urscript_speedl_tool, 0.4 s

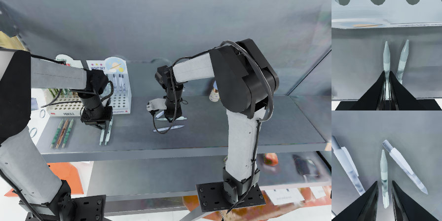R 50 558 416, -2 100 0, -10 0 99, 27. L -228 548 355, 0 100 -1, 100 0 9, 9. Camera 565, 4 77 63, 100 -5 0

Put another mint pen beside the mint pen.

speedl(in_tool([0.000, -0.001, 0.001, 0.00, 0.00, 0.00]), a=5) # right
rq_move(193) # right
speedl(in_tool([-0.004, 0.001, 0.000, 0.01, -0.01, -0.01]), a=5) # left
rq_move(255) # left
